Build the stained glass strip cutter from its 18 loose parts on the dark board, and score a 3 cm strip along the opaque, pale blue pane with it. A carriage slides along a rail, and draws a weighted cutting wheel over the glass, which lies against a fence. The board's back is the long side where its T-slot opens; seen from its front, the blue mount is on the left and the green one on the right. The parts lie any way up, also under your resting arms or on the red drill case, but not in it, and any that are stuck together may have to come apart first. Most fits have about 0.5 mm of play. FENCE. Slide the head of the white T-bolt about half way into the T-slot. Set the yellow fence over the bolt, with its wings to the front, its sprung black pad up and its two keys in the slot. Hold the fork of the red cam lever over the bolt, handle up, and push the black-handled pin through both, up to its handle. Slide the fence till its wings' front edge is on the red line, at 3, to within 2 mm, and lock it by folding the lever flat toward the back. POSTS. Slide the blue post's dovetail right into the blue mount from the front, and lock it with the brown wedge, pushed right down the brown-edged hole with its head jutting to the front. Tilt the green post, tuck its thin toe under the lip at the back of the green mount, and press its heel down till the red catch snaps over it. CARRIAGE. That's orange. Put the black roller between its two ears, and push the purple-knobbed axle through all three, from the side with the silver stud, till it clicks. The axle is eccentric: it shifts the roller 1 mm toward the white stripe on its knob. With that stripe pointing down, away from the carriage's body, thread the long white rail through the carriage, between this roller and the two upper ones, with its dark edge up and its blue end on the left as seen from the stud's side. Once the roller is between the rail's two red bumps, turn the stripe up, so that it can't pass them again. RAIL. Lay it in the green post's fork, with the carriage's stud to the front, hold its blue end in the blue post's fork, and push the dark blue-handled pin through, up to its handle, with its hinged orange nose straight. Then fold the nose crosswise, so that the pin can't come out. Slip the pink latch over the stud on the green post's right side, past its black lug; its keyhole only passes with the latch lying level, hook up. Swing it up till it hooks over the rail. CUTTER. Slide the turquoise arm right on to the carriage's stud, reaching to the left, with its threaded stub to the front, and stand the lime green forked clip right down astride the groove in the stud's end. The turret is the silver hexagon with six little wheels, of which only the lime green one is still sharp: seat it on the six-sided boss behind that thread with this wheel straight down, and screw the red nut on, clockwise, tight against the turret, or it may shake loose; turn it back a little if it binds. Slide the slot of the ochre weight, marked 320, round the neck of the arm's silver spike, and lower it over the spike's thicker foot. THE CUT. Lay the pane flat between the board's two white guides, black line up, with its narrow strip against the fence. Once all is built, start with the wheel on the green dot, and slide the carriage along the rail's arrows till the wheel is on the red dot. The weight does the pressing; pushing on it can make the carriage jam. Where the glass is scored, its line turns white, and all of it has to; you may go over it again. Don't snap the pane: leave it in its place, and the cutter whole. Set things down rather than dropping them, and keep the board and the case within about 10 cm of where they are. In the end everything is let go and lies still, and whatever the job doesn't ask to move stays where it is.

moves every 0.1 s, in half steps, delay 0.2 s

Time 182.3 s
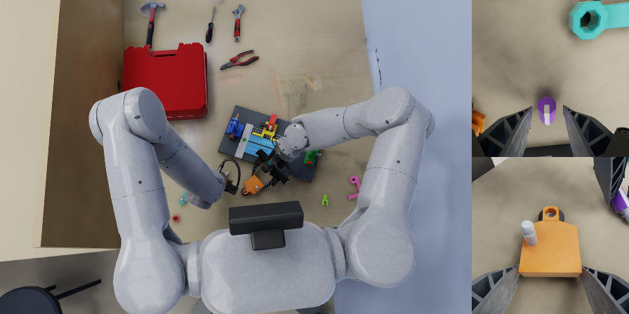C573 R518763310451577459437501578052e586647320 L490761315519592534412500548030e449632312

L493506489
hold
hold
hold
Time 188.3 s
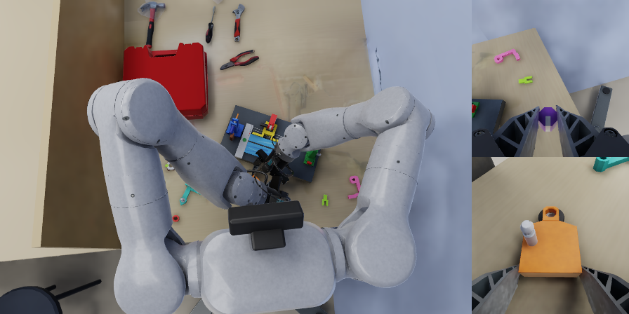C573 R518763310451577459437501578052e586647320 L541724284569572493479511403016e457612306

L518478543491462495490e507490495
L513482540493466495490e507490495
L509484540495468495490e505492495
L503488537494470497490e505492497
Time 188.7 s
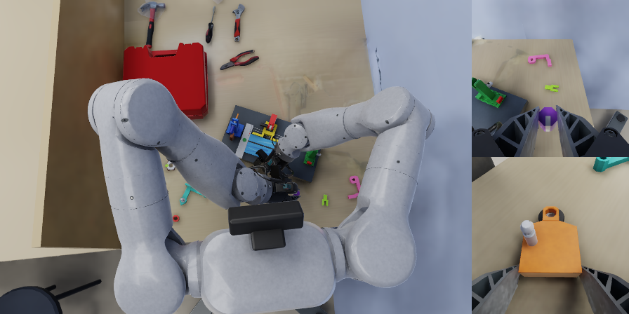C573 R518763310451577459437501578052e586647320 L545720294572569510509504401016e458610305

L501488533494472497490e505492497
L498490530496476499490e505492497
L497492524498480500490e505494497
L497494522498482500490e504496499
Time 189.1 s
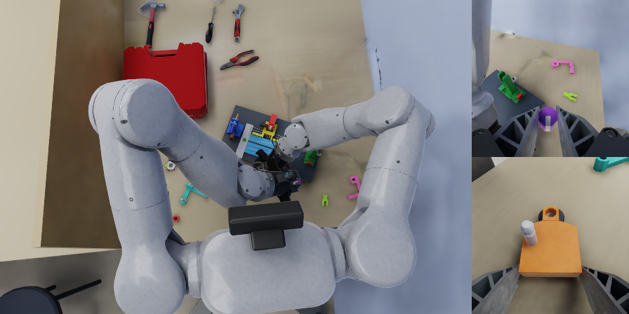C573 R518763310451577459437501578052e586647320 L546717302570568523531499405016e459609304

L496498514498486500490e504498499
L498498512498490500490e502498498
L499498504e502498498
Le500498500
